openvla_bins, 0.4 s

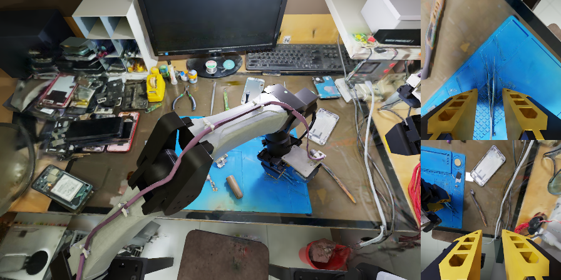R 384 7 403, 1 27 96, 99 -12 2, 27. L 203 81 558, 33 69 65, -73 62 -29, 35. Camera 552, -4 -49 -87

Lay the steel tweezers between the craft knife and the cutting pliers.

128 128 128 128 128 128 74 128 131 133 127 126 129 91
